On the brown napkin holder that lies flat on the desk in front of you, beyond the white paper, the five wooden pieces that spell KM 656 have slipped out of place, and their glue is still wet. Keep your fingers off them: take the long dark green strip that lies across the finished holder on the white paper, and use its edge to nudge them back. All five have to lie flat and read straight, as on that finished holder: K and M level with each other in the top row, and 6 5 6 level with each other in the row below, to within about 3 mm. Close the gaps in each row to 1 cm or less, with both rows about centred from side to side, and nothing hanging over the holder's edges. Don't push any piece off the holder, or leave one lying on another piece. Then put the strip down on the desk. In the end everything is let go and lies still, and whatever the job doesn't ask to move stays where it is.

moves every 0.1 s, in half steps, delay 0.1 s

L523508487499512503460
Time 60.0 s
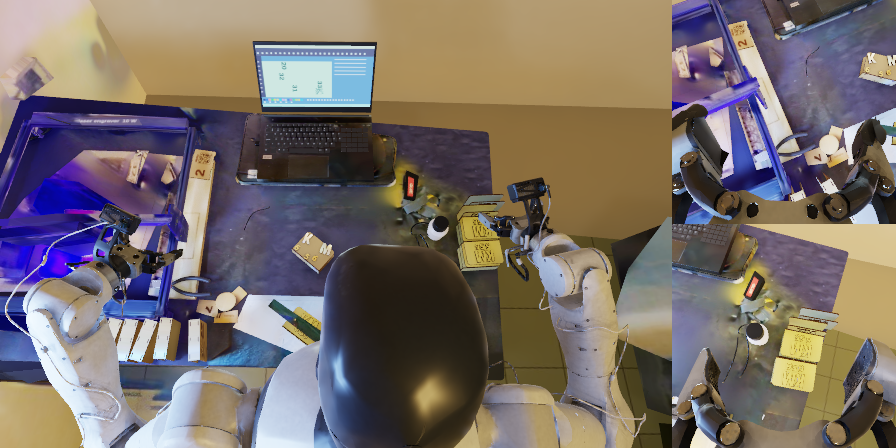C567 R598728356479557579597501525121e628731241 L402726333531558575592502460120e401730224

L548518475499522506460
L582534458497536509460e491470453
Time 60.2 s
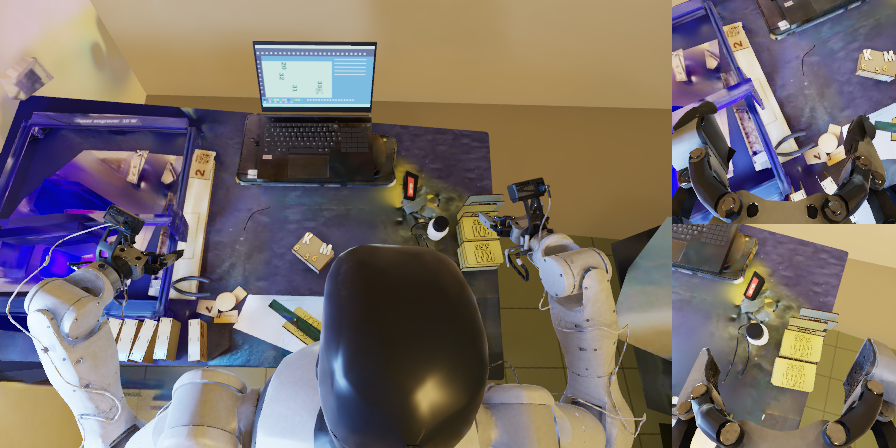C567 R598728356479557579597501525121e628731241 L405727331535559573589503455098e401730222

L607544444494550513463e484454446
L613554436491554515475
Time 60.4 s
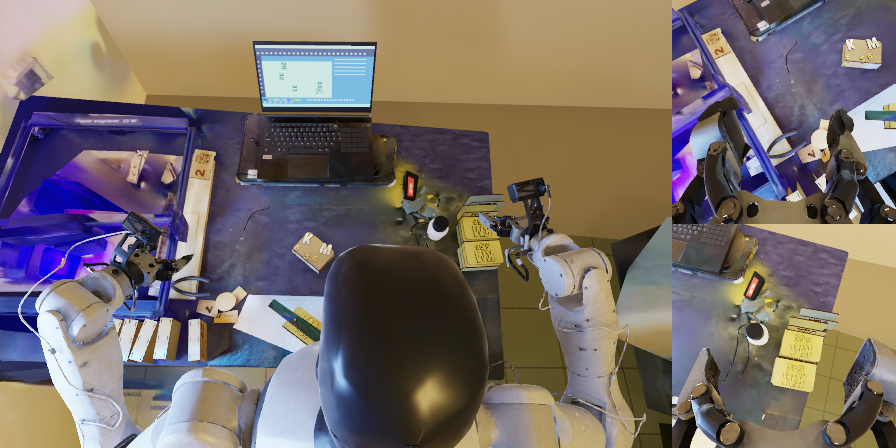C567 R598728356479557579597501525121e628731241 L414730327543560567581507442070e401728218

L614552440493554514488
L615550442494554513500e477462484
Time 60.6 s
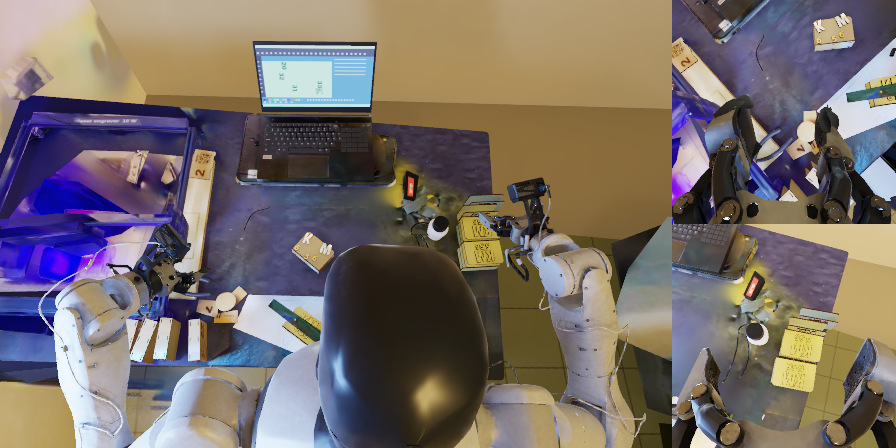C567 R598728356479557579597501525121e628731241 L425735321551565556568509427053e400724215

L614550440494554513500e471456493
L612558434493554514500
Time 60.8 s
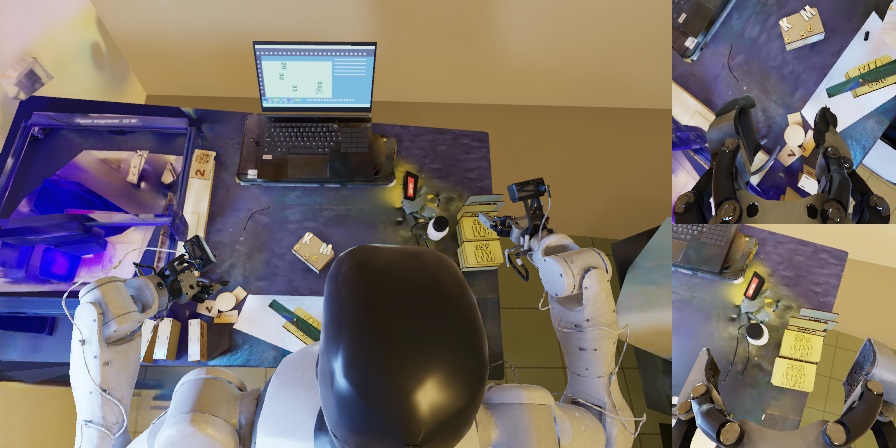C567 R598728356479557579597501525121e628731241 L434738317557567548557511418051e398722214

L614556437493554514500
L615554442494554513500e464480550
